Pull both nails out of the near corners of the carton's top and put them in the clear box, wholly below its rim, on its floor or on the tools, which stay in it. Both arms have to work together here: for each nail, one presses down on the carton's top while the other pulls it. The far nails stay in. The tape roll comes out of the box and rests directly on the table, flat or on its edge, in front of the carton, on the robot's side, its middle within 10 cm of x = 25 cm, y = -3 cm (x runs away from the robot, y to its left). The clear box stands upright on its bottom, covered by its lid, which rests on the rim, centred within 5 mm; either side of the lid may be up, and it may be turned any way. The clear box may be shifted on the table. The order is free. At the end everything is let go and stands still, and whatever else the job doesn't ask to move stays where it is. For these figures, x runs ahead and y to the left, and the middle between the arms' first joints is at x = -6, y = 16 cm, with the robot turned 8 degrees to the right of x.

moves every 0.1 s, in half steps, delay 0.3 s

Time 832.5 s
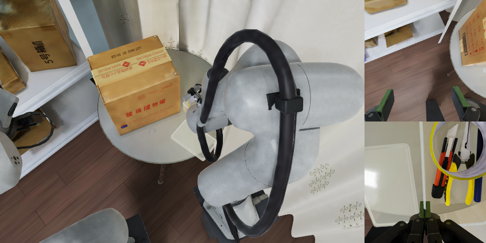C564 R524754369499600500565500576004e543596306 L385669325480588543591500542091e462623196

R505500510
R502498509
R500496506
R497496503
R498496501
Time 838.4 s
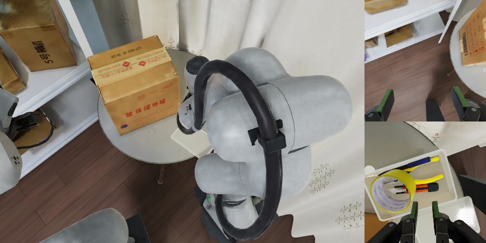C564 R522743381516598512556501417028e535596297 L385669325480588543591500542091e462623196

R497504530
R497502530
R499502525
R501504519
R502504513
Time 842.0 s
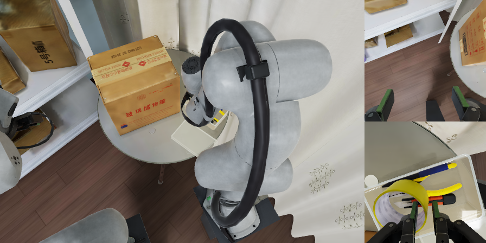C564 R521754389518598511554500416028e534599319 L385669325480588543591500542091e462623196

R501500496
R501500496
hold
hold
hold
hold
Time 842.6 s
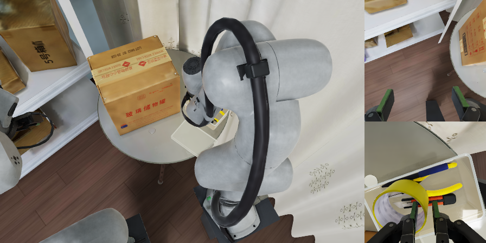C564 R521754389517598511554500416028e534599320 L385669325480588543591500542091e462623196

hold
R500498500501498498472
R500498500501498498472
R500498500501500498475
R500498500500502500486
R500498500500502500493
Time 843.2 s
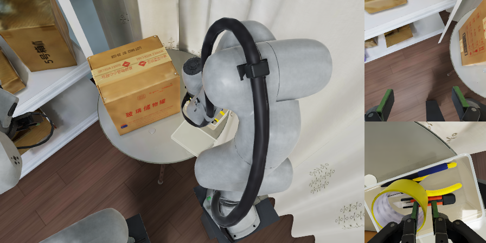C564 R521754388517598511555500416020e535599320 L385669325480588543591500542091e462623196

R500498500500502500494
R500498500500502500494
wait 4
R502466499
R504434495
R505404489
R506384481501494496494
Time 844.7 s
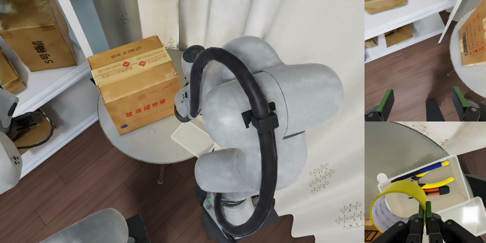C564 R520740387517598511551501414007e534596300 L385669325480588543591500542091e462623196

R441502419501500498494
R452502438
R448504445501496498494
R441506447499492498494
R429510443499490498494
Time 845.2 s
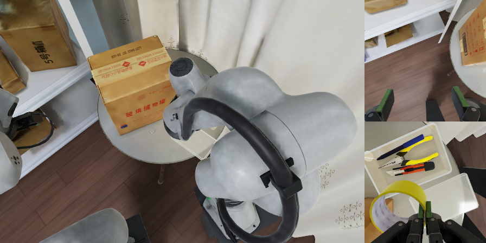C564 R510738372517598510550501413007e536597285 L385669325480588543591500542091e462623196

R441508453499492498494
R437510452499492498494
R433512451499492498494
R425514444497490497494
R435514453497492497494
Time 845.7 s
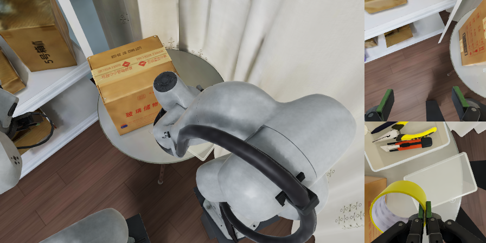C564 R499739363516598512554501416007e537598281 L385669325480588543591500542091e462623196

R430520454496492499494
R422524454496490499494
R411530448494490500494
R412544451494492500494
R419554457494494500494
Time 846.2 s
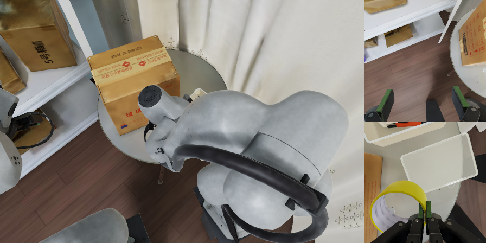C564 R490741354517597514558502419007e536598281 L385669325480588543591500542091e462623196

R435556468494496500494
R448556480494498500494
R455552489493498502494
R460546494495498503494
R462540493495498503494
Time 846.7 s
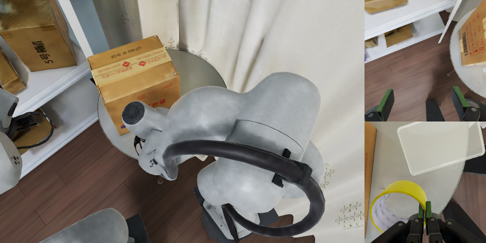C564 R479747346517597515561501421007e530597288 L385669325480588543591500542091e462623196

R464534493495498503494
R466526494495498503494
R470526497494498505494
R473526500494498505494
R475526501
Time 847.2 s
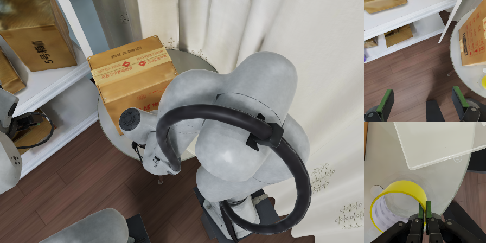C564 R477753345518597515561501421007e524597299 L385669325480588543591500542091e462623196

R475524499
R475518499
R475514499
R475508501
R477508501
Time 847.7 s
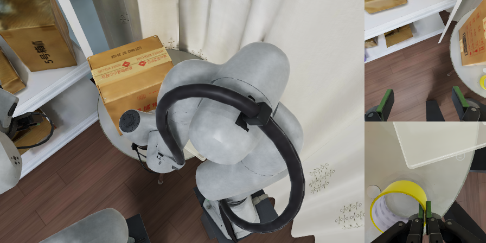C564 R476756344518597514561500421007e522598305 L385669325480588543591500542091e462623196

R477508501
R479508502
R481506501
R486506498
R493504496
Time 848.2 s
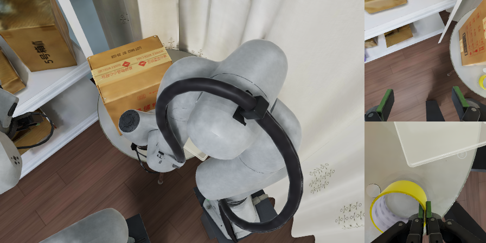C564 R475757344517597514562500421007e521598307 L385669325480588543591500542091e462623196

R497504495
R502502494
R504502495
R504502495
R504502495
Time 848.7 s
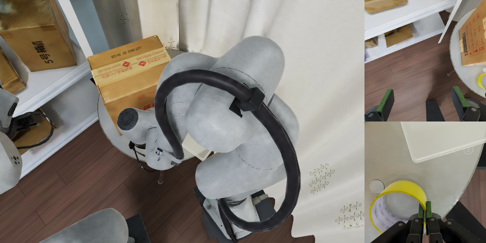C564 R472757345516598513562500421007e521598310 L385669325480588543591500542091e462623196

R504502495
R504502495
R504502495
R504502495
R504502495
R505508491
R504512487
R504512487
R504512487
R503510489
R503510489
R503510489
R503510489
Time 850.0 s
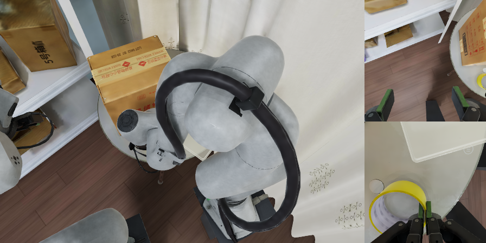C564 R473758345516598514562501422007e521599310 L385669325480588543591500542091e462623196

R503510489
R503510489
R503510489
R503510489
R503510489
R503510489
R503510489
R503510489
R503510489498500499514 L519512520501502490460
R503510489498500499514 L538526541499502481460
R503510489498500499514 L548532550499504475460
R499484498 L558536565500504471460
R495454509 L559534576501504469460
R495430515 L560532585502504465460
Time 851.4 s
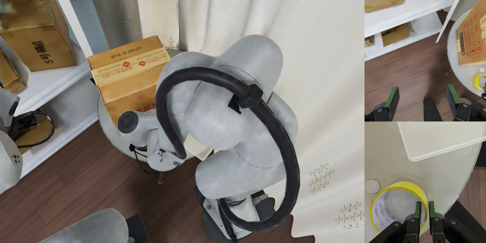C564 R473759343517598513562500422019e521599310 L388670327484589543591497541073e461621197

R501432519509496498500 L544522570502502473460
R513420525511494499500 L541522573500502471462
R523412528509492498500 L542520577500502471472
R528404531506490500500 L549522586502502467481
R523416528508490502500 L539518572502502473491
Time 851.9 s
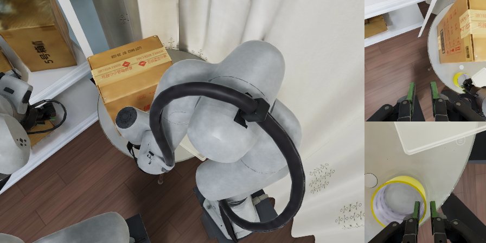C564 R471755341515598508560497420021e522598304 L398677337501591542591481538024e451613203

R527412529505488504500 L538518576500502473500
R535406529501486504500 L537516580500502471500
R542398534498484508500 L542516590501502469500
R534410527498486508500 L531514578501504475500
R533408522497486510500 L530516582501504475500
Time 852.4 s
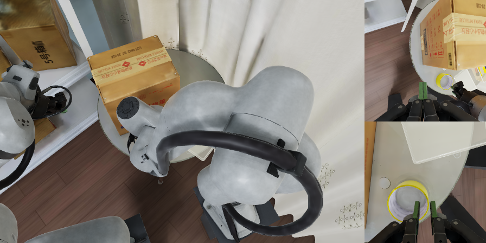C564 R475744345515598510563498423021e530597289 L407682348518589542586465537000e441605212

R532406518495484509500 L530516586502506473500
R535398521495482511500 L534516596503506470500
R527412514495484511500 L526514581503506478500
R523410515494484513500 L525514585503506478500
R520406518492482512500 L525510589501506475500
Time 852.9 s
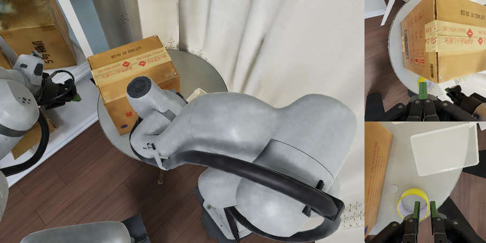C564 R482732353512599509568498427021e541599278 L414685361534584541579450536000e432600225

R518398522490480514500 L532508595502506471500
R511412518492482512500 L524508578501506475500
R511412526493478510500 L526510581501506475500
R512414531494472507500 L528508586500508473500
R515408540494466505500 L534506596501508469500
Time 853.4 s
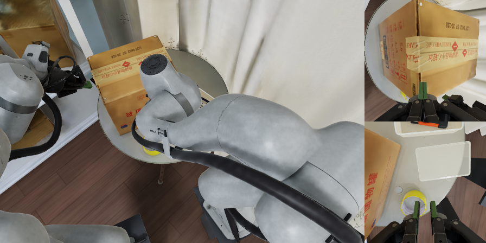C564 R488719358507600506574499433021e550602270 L420688375548577542570438534000e427597242

R513422533495472503500 L524506578501508477500
R515420542495468503500 L521510575502508480500
R515416548495462503500 L520508571502508480500
R514418552495462503500 L520504565502506480500
R511416562493458502500 L513502548502506486500
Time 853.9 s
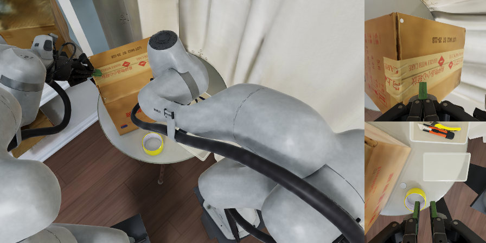C564 R490708365503600504583500444021e553603270 L426689388561568540560427533000e427597260

R508418569493454502500 L507500531502504492500
R504428562494458500500 L503496518504504495500
R500444563494460500500 L502492509
R497458560494462500500 L501490502
R494466555494464500500 L501492502
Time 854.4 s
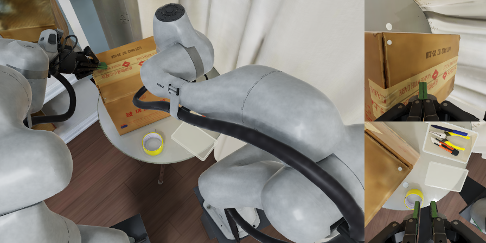C564 R492696375501600504593500463021e553601274 L428691397567563539554422532000e427599271

R494470546494468500500 L501494502
R493472529494476500500 L503498503
R493474523494480500500
R492476519496480501500
R492478519496482501500
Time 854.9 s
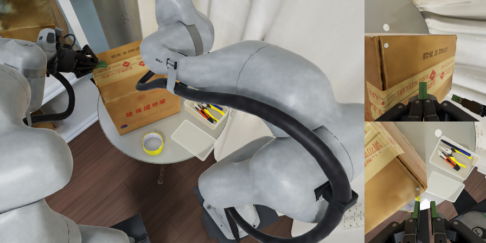C564 R492693386501600503598500481021e550598282 L428690397569561539553421530000e427599272

R495480517498482501500
R495480517498484501500
R494480519498484501500
R492478519499484502500
R493478515499486502500
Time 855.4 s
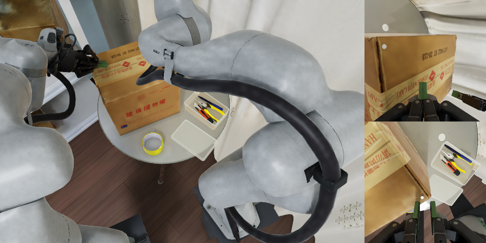C564 R492694389501600501599499488021e547597287 L429690398569561539553421530000e427599273

R493476508499490502500
R494476507499492502500
R494474505499492502500
R495474503499492504500
R498478499499494502500
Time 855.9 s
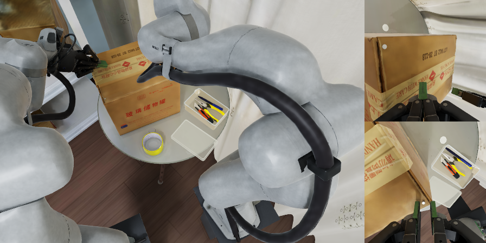C564 R491694392501600500600499492021e546597290 L429690398569561539553421530000e427599273

R501484496
R502490494
R502496494
R502498494
R501500496
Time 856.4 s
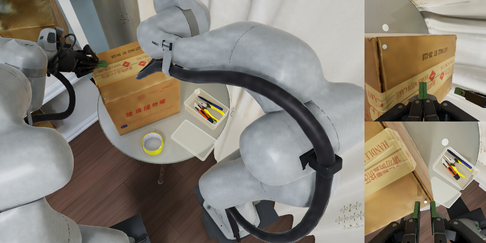C564 R490691393500600500600500495021e547597290 L429690398569561539553421530000e427599273

hold
hold
hold
R501502496
R501502496
R501502496
R501502498
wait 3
R500512500 L501514498
R500522500 L501524498
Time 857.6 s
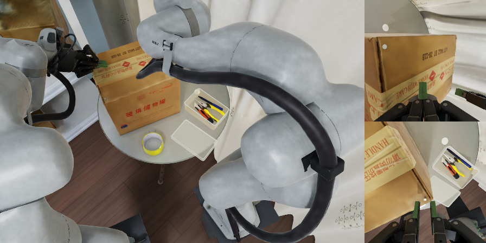C564 R491691392501600500600499496021e547597290 L429690398569561539553421530000e427599273

R499528502 L501534498
R496522505 L501532498
R496520507 L499532498
R495520511 L498530499
R495520511 L498528499
R495522511 L496530499
R496522513 L497532497
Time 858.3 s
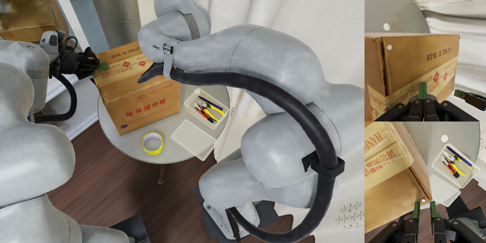C564 R491694390501600499600499496021e547597290 L429693398569561539553421530000e427600274

R496522513 L497532497
R495518515 L495530496
R495514515 L495530496
R496514513 L495530494
R496514513 L495530494
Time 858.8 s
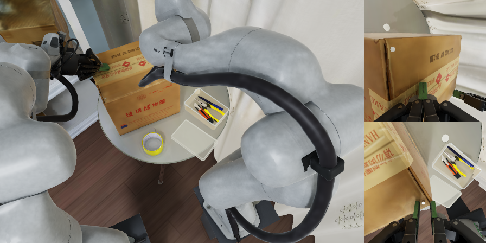C564 R491697390501600499600499496021e547597290 L429695398570560539553420529000e427600275

R496514513 L495530494
R497514511 L495530494
R497514510 L495530494
R498514508 L495530494
R500514508 L495530494
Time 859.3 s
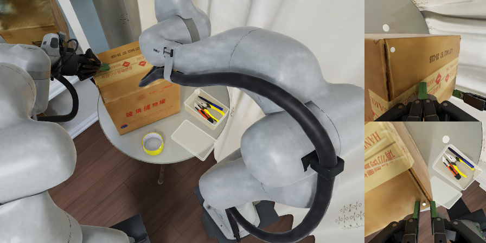C564 R491697391500600500600500496021e547597290 L429695398570560540552420529000e427600275

R500514506 L495530494
R500514506 L495530494
R500514506 L495530494
R500514506 L495530494
R500514506 L495530494
R500514506 L495530494
R500514506 L495530494
R500514506 L495530494496500505500
R500514506498500499480 L495530494496500505500
R500514506498500499480 L495530494496500505500
R501514504498500499482 L495530494496500505500
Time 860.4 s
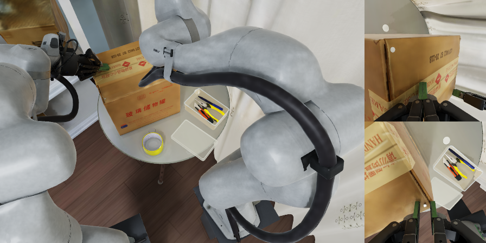C564 R491697391500600500600500496021e547597290 L429695398570559540552420529000e427600275

R502514501498500499492 L495530494496500505500
R502514501 L495530494496500505500
R502514501 L495530494496500505500
R502514501 L495530494496500505500
R502514501 L495530494496500505500
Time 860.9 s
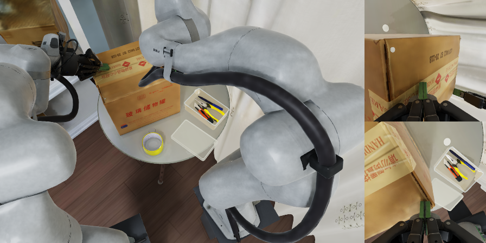C564 R490697392499600501600501496004e547597290 L429695398570559540552420529000e427600275

R502514501 L495530494496500505500
R502514501 L495530494496500505500
R502514501 L495530494496500505500
R502514501 L495530494496500505500
R502514501 L495530494496500505500
R502514501 L495530494496500505500
R502514501 L495530494496500505500
R502514501 L495530494496500505500
R502514501 L495530494496500505500
R502514501 L495530494496500505500
R502514501 L495530494496500505500
R502514501 L495530494496500505500
R502514501 L495530494496500505500
R502514501 L495530494496500505500
R502514501 L495530494496500505500
R502514501 L495530494496500505500
R502488501 L495530494496500505500
R502464501 L495530494496500505500
R502440501 L495530494496500505500
R502416501 L495530494496500505500
R506398500 L495530494496500505500
R511388497 L495530494496500505500
R539406495500494500496 L495530494496500505500
R569426494500490500496 L495530494496500505500
R583448494502488501496 L495530494496500505500
R597460491502486501496 L495530494496500505500
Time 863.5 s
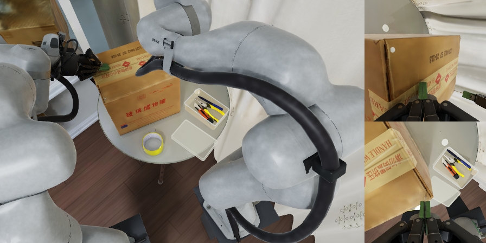C564 R491687393500600501600500496004e548597289 L429695398570559540552420529000e427600275

R600468486502484501496 L495530494496500505500
R604474481502484501496 L495530494496500505500
R577476479502486501496 L495530494496500505500
R573492478504486501496 L495530494496500505500
R575508479504482501496 L495530494496500505500
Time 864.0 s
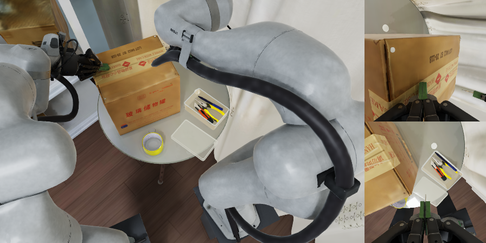C564 R505681394500600501600500502004e553598284 L429695398570559540552420529000e427600275

R584522479504480501496 L495530494496500505500
R572542482508478502496 L495530494496500505500
R557558484510478503496 L495530494496500505500
R543570482510476503496 L495530494496500505500
R528548483508482502496 L495530494496500505500
